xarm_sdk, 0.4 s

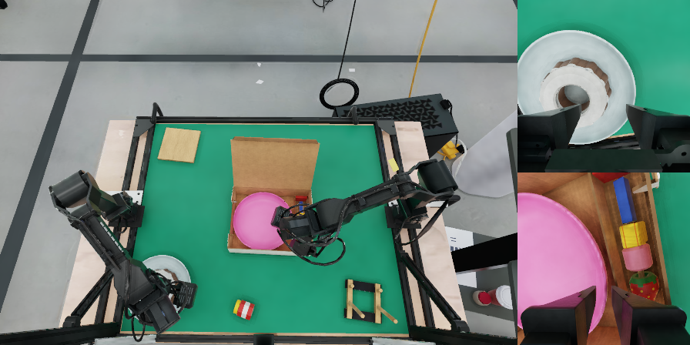R -55 -90 50, 13 31 -94, -28 -90 -33, 15. L -245 276 79, 0 0 -100, -18 -98 0, 58. Camera -284 9 1012, 40 1 -91, 1 -100 -1
right.set_servo_cartesian([-55.0, -90.0, 50.1, -160.6, -1.8, -18.0])
right.set_gripper_position(157)
left.set_servo_cartesian([-245.1, 275.5, 79.5, -179.9, -0.1, -10.2])
left.set_gripper_position(623)

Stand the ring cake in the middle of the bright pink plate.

right.set_servo_cartesian([-57.6, -92.3, 70.9, -159.7, -1.3, -18.0])
right.set_gripper_position(166)
left.set_servo_cartesian([-244.6, 275.8, 66.7, -180.0, -0.1, -9.9])
left.set_gripper_position(612)
